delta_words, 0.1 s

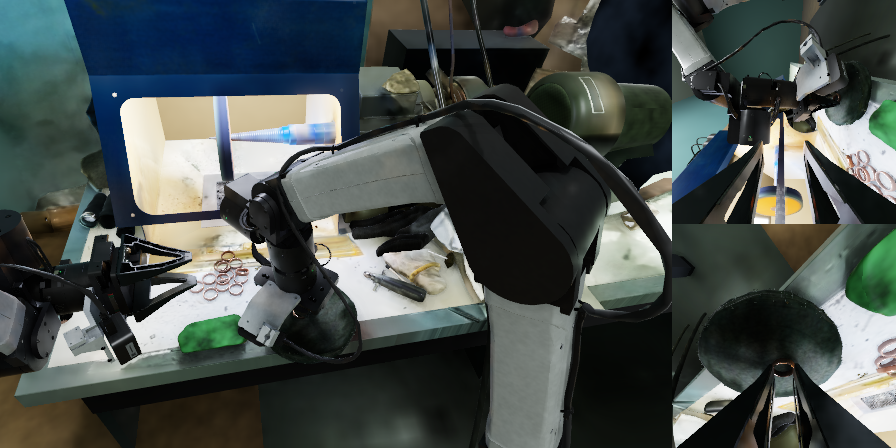R -10 514 368, 10 99 14, -88 2 48, 22. L -159 398 331, 96 0 29, 0 100 -2, 42. Camera 549, 6 67 74, 100 -9 0

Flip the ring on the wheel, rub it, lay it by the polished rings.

R left 2 up 26 near 2 tipnear 5 cw 4 tipleft 8 close 3 L right 0 open 1
